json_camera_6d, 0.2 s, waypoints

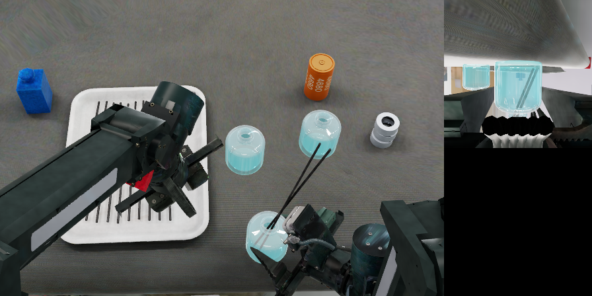R 75 138 910, -76 -33 55, -60 68 -42, 68. L -60 61 863, 14 29 95, -83 55 -5, 13. Camera 879, 0 -55 -83
{"right": {"position": [0.075, 0.138, 0.910], "rotation": [0.232, 0.656, 0.718, -0.601, 0.677, -0.425], "gripper": 0.068}, "left": {"position": [-0.060, 0.061, 0.863], "rotation": [0.538, 0.782, -0.314, -0.831, 0.554, -0.047], "gripper": 0.013}}

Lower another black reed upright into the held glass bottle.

{"right": {"position": [0.075, 0.140, 0.911], "rotation": [0.237, 0.667, 0.706, -0.615, 0.666, -0.423], "gripper": 0.055}, "left": {"position": [-0.086, 0.098, 0.951], "rotation": [0.067, 0.995, -0.067, -0.997, 0.064, -0.047], "gripper": 0.014}}
